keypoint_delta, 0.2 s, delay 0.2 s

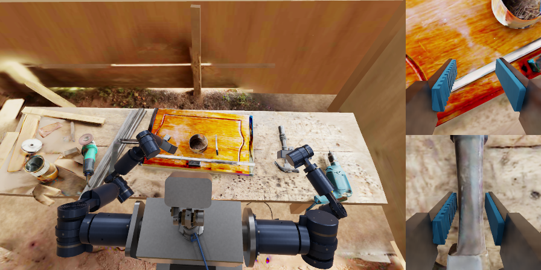R 488 1205 626, 3 93 37, 100 0 -6, 29. L -202 1084 638, 22 91 36, 85 0 -53, 40. Camera 1226, -1 83 55, 100 1 0

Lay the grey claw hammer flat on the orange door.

R500492500529500497471500501 L500500500496500503504500498
